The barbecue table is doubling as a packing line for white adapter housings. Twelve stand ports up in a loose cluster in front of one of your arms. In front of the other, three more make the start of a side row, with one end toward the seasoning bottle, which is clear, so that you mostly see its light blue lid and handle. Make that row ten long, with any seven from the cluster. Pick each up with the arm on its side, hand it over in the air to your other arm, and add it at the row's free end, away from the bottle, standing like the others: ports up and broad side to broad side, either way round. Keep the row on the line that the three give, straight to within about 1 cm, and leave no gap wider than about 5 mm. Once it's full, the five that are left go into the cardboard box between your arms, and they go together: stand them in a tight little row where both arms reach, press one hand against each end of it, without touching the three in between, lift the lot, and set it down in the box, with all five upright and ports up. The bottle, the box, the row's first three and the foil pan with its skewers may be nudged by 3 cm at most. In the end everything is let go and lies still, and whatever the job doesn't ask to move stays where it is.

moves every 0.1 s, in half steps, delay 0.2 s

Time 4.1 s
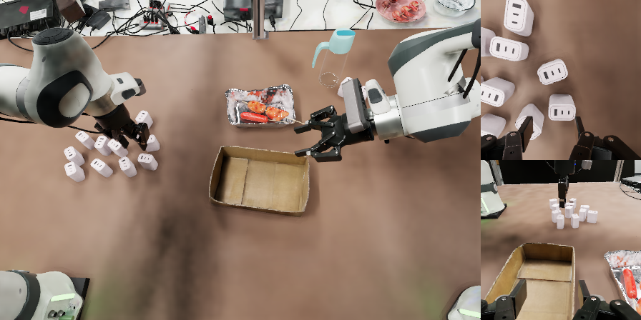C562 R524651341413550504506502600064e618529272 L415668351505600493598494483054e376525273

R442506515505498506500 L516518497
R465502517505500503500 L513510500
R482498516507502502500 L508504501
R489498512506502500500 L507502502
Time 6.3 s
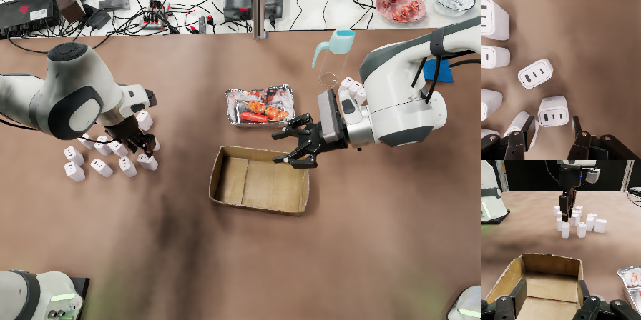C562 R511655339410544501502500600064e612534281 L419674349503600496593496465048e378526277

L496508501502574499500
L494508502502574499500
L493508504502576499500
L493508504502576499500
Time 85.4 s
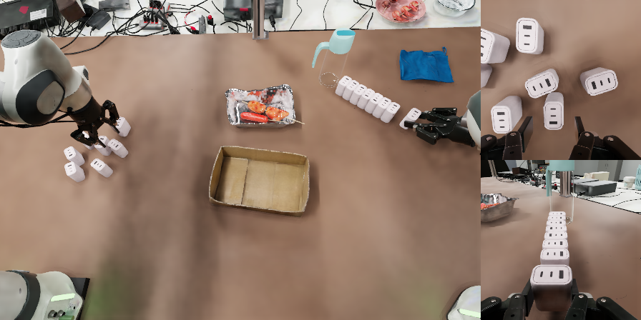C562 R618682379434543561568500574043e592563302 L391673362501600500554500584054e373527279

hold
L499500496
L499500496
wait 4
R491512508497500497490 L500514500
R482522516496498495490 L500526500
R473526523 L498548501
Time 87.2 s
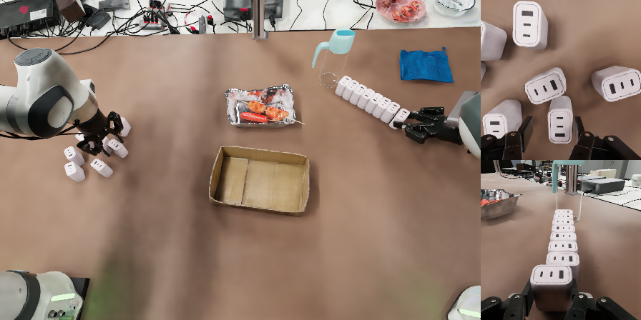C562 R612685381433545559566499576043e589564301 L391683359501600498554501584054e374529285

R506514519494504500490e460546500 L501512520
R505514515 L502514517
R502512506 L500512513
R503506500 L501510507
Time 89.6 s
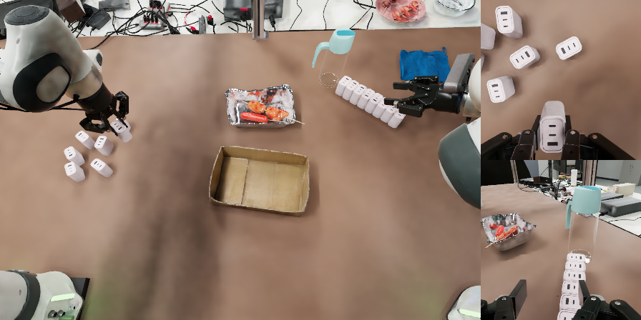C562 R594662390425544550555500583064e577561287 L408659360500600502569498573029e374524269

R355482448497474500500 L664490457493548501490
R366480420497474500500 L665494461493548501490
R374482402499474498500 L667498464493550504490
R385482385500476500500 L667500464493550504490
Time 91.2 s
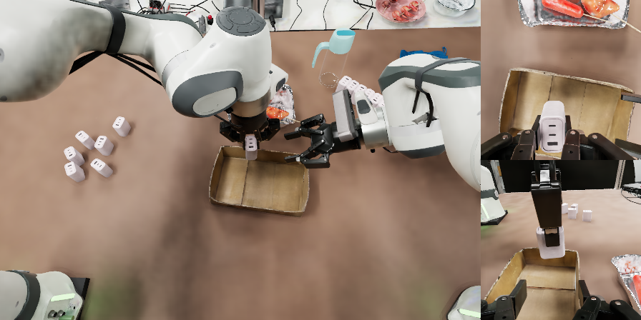C562 R517655339410544503505504600064e577544251 L499652341502600502600498503029e401537286

R480494507 L506504492495510504490
R494496508 L504502489495508504490
R498496510 L502502487495508504490
R499498508 L504502489495506504490
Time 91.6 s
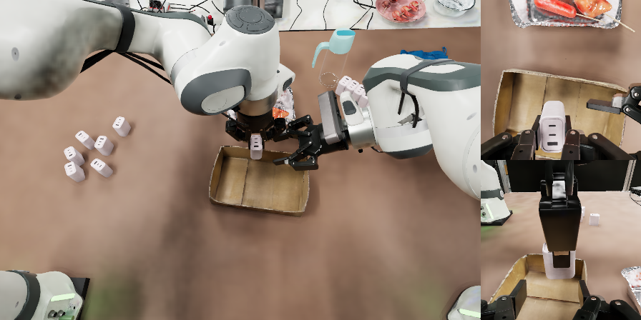C562 R511655338410544500501502600064e577544250 L501653341502600501600498501029e403539287

R499498508 L505502490497504503490
R498496507 L505502493
R498492504
R501492502
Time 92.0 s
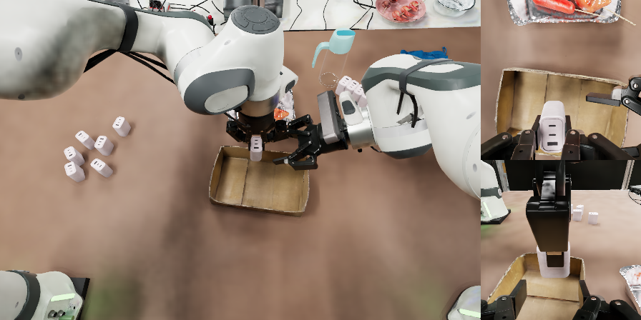C562 R511655339411545501502502600064e577544251 L501653340500600500600500498029e404539287

R502496499
R502500496
R503504495
R505506493
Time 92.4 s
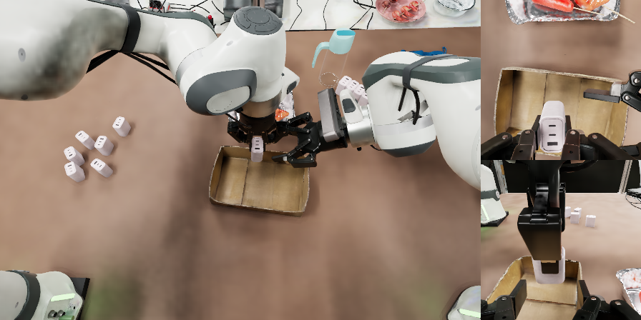C562 R510654340410543502503500600064e579542252 L502653340500600500600500498029e404540288

R505506493
R505506496
R505506496
R503504497
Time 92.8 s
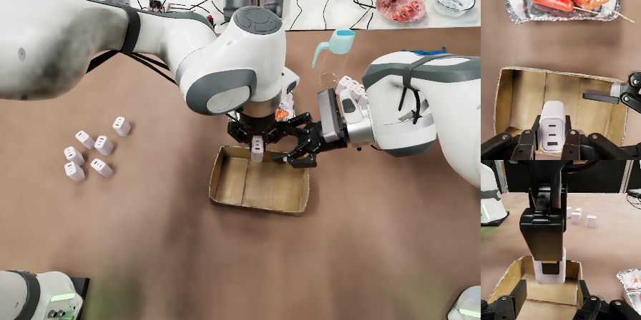C562 R510654339410543502502500600064e580542252 L502653340500600499600500498029e404540288

R503504497
hold
hold
hold
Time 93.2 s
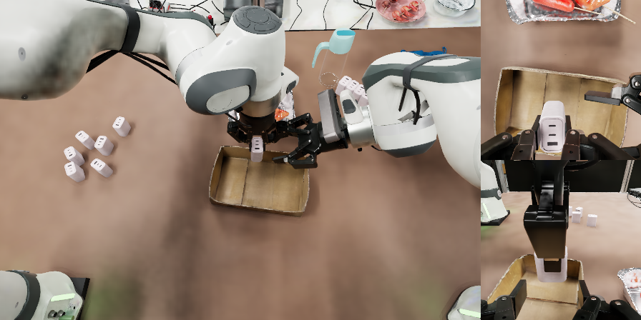C562 R510654339410544502502500600064e580542252 L501653340500600499600500498029e404540288

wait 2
R487500500
R473498499
R455496499
R436496502
R436496508
R439498512
R458500515497506500500
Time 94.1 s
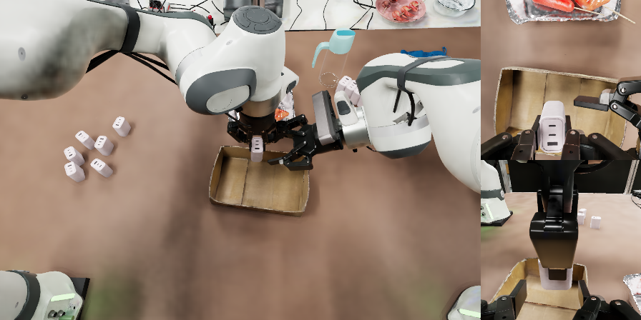C562 R506654337410544500500500600064e579542252 L502653340500600499600500498029e404540288

R472504516497506500500
R482504516496508498500
R485504516496508498500
R483502514497506500500
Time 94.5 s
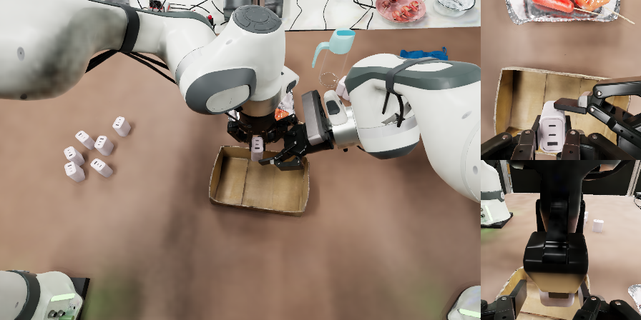C562 R502653337410544499499499600064e578543251 L502653340500600499600500498029e404540288

R483502514497506500500
R485504510
R490506506
R494506502499502498460
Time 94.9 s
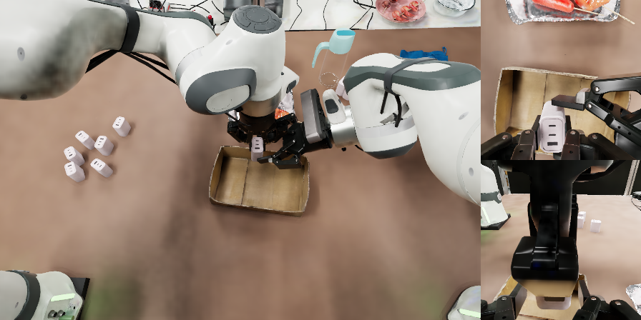C562 R501653338410543501501500600064e577544251 L502653340500600499600500498029e404540288

R498502501500500500460
R501500502500500500460
R503496500500500500460
R504496502500500500460 L503498497
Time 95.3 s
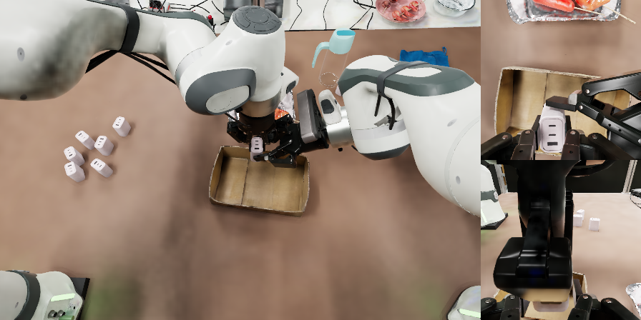C562 R499654339410544501502501600047e576545250 L501653340500600499600500498029e404539288

R504496502500500500460 L503500497
R504496502500500500460 L503498497500500500516
R504496502 L503498497500500500516
R504496502 L503498497500500500516
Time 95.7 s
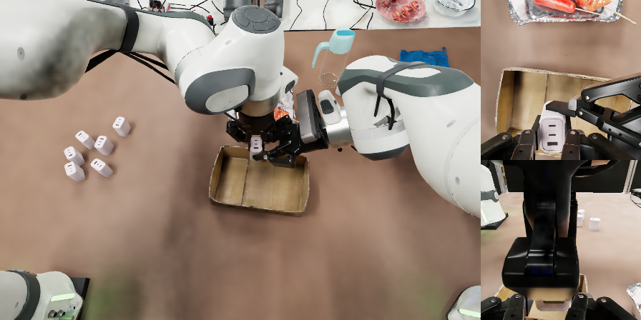C562 R499654339410544501502501600044e576545250 L501653340500600499600500498029e404539288

R503496500 L502500499500500500511
R502496499 L498484501
R502496499 L498468504
R500496497 L495448504
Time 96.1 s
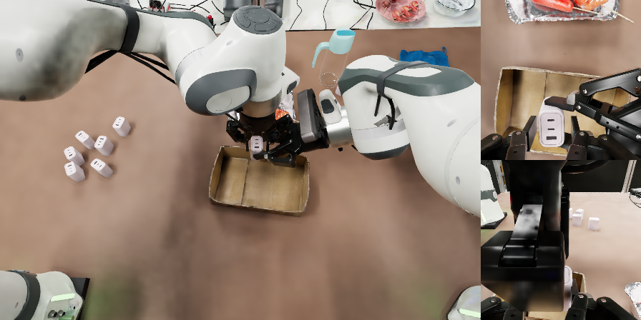C562 R500654339410545502502500600044e576545250 L502652339500600500600500498045e404539287

R500496497 L497434505
R517496496 L473436505
R536496496 L450448506
R568498497 L406472507497496500508
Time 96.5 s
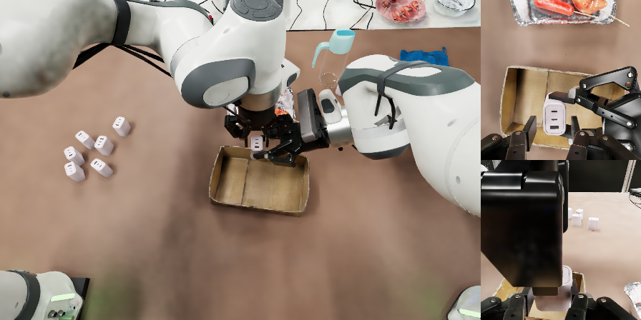C562 R500654339410545502502500600044e576545250 L501646339500600500600500498045e402537285

R597498496 L366494507497492500508
R626500502500508506490e561454534 L336510506498486501507
R647502511501514507490e571450539 L324516506502484499500
R658502518502520509490 L321520506505484496500
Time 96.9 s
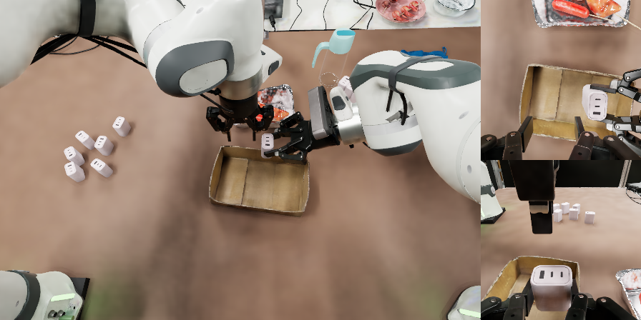C562 R509655342412547503504501600044e578543251 L489641340499600498600501501054e395532279

R660502521502522509490 L320520505506482498500
R659502522503522510490 L320518502507482496500
R656504525503522510490 L323518502507482496500
R655506527505524509490 L325516502507484496500
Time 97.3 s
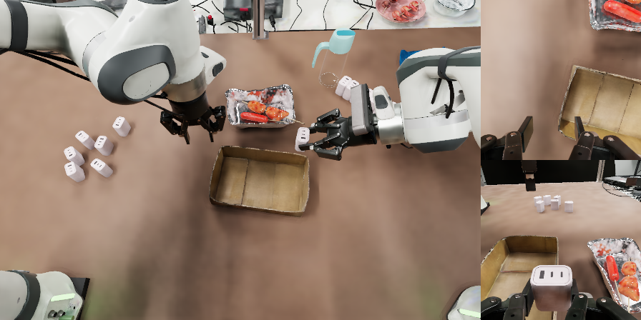C562 R533658348413548515517501598044e584539257 L464644341498600497599502511054e385526270

R655506530505524506490 L327516504507484496500
R654506532505524506490 L329516504507484496500
R652506533505522506490 L331516506507482496500
R655508536507524505490 L332518507507482496500
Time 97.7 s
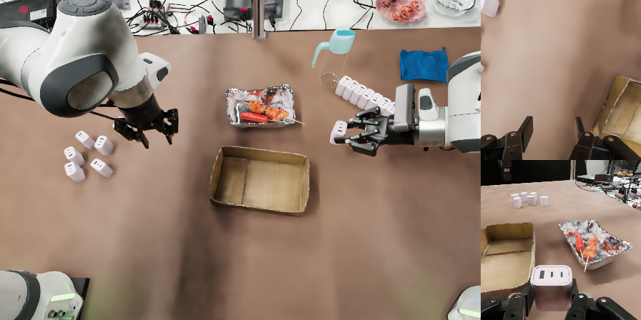C562 R557660354416547528532502595044e589537263 L437647341498600497598502520054e376523258

R657512539505524503490 L333518509506482498500
R659516540507524502490 L336522509506484498500
R657518539506522500490 L336528509506484498500
R657524539506522498490 L338538510507484499500
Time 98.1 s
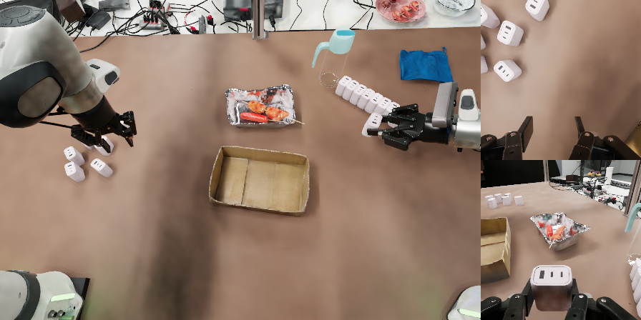C562 R581661361420545541547503588044e593538272 L411650340499600496595502531054e370522249

R653532540506522498490 L337548513508484501500
R644546542505520496490 L343564514507486502500
R637558546505520496490 L351576514505486503500
R603578540505516496490e490600611 L373582514504488505500
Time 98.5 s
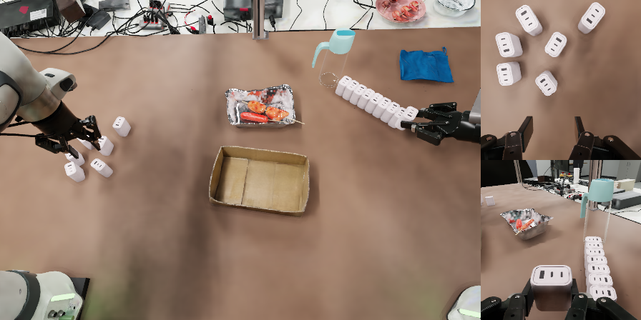C562 R606664367427544553560503580043e596542283 L387656340502600497591500540054e367522246

R570596535506512498490e482612605 L394586517504490505500
R534596524505504496490 L419576519501494504500
R510594515 L436566521501496504500
R502564511503496495490 L457544521
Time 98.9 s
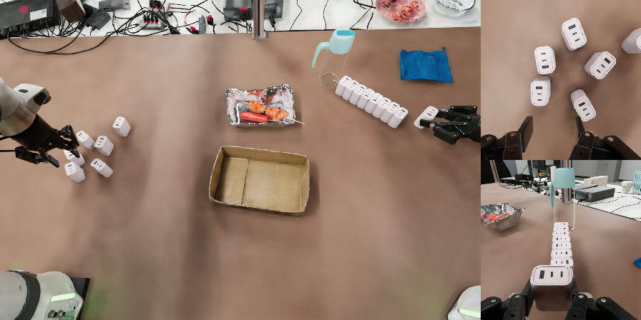C562 R622672372433543561568503573043e598551295 L369666340502600499588499548054e366522251

R501538510505496496490e475556529 L470528520
R503516510506498498490e482538518 L481514521504504505500
R505508509507500499490 L483506523504504505500
R505504506507500499490 L484504521504504505500
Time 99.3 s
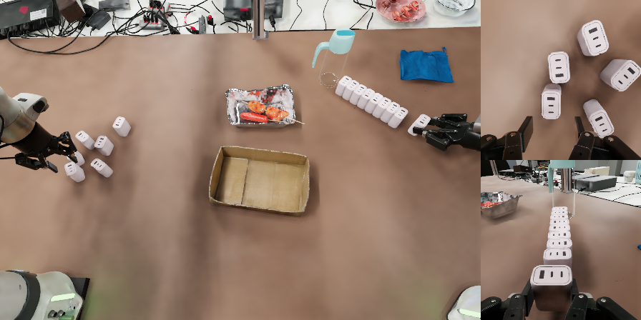C562 R622681373434546559568503574043e595559302 L365672340502600498586499550054e366522259

R504504505507500499490 L483506520503504503500
R503506503 L486506517
R503506500 L490506513
R500506500 L495504510
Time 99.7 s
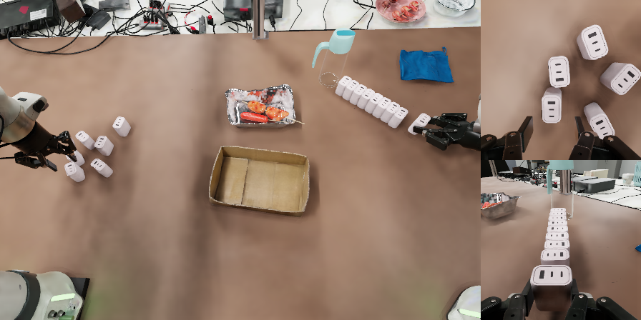C562 R623681374434544560568502573043e595561302 L364672341501600499587499550054e366522259

L498502504
hold
hold
hold
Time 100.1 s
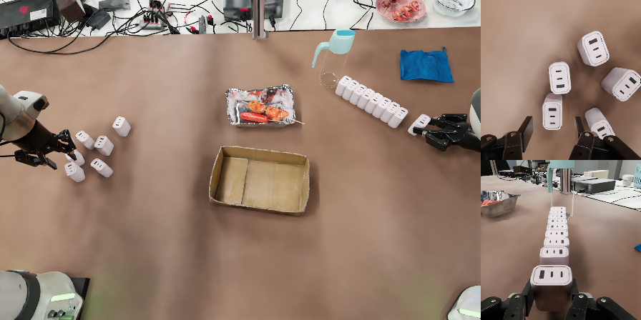C562 R623682374434544561568500574043e594563303 L362673342501600499587500549054e366523262

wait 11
L502500496
L502502496
L502502496
hold
hold
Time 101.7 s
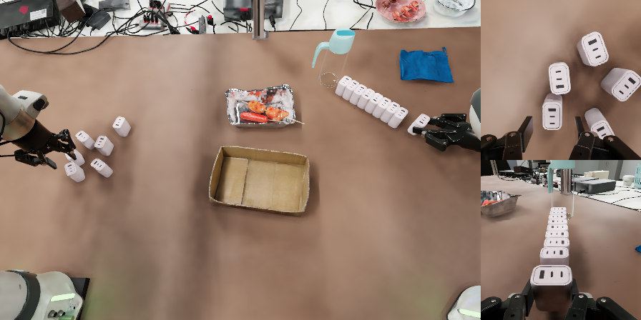C562 R623682374434544561567500574043e594563303 L362673343501600500587500549054e366523262

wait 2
R492510507496500498490 L499514498
R482520516493502495490 L498526494
R474526522492502494490 L496548495
R469528529492502494490e457524487 L495566497500502500500
R472522529493502495490e454530489 L494570500
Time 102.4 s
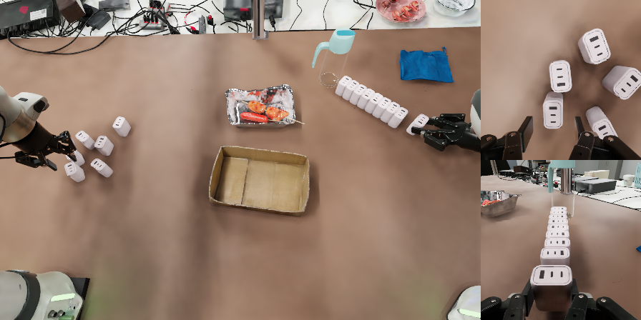C562 R622682374434544561568500574043e594563303 L363673342501600500587500549054e366523261

R480522525493502495490 L494568502
R490522516493500495490 L495550507
R499522511493500495490 L497534508
R503520510492500497490e466540500 L499520511
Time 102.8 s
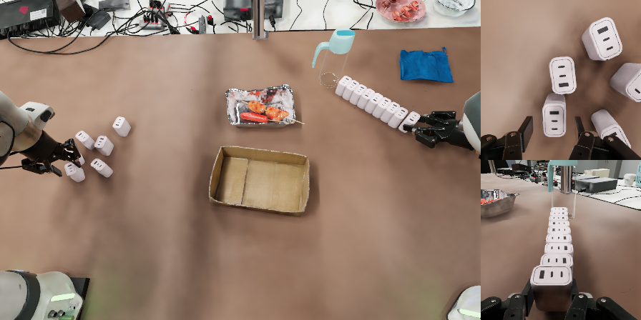C562 R617683377435545561568499573043e590563301 L362681340501600500588499548054e366524269

R505520509492502497490e463542500 L499512514
R505518509493500498490 L499510514
R504516507495500497490 L499510514
R502512506 L499512511
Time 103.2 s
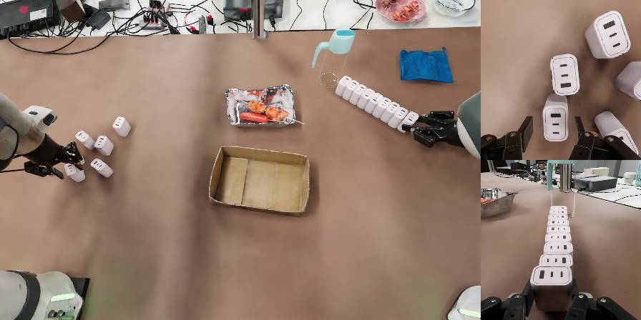C562 R617684378435546561569500573043e589565301 L362683340501600500588500548054e366525272

R501506504 L499510508
Re473528497 L501508504
Re479524497 L501504502
R502500499500498500520 L503500500500500500460
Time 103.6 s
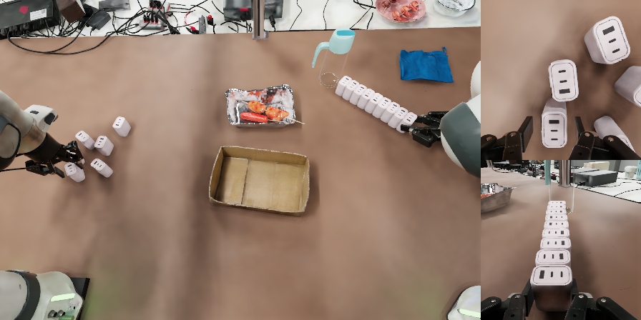C562 R617686379436548560569500573043e585568301 L362684341501600500588500548054e366525274

R500500497500500500520 L503498500500500500460
R500500497500500500520 L503496500500500500460
R500498497501500502514 L504496499500500500460
R499496498501500502505 L503498497500500500467
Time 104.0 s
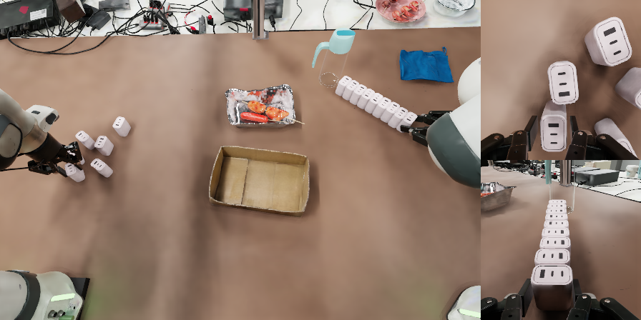C562 R617687379436549559568500573054e583571300 L362685341500600499588500548038e366525276

R500496500 L503498497500500500471
R503480497 L503480497500500500471
R506462495e494482484 L503460497500500500471
R508444491e493468474 L500436497
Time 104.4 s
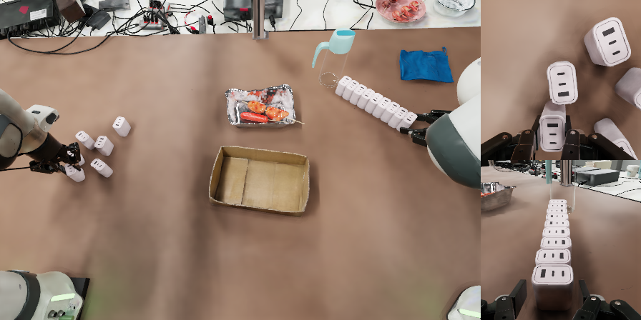C562 R617687379436548559568500574064e582572300 L362685341500600499588500548029e366525275

R505432485 L499416493
R491418471497496503500 L499398490
R476404463497490503500 L500388487498502501490
R432406445498484504500 L535388486500506503490
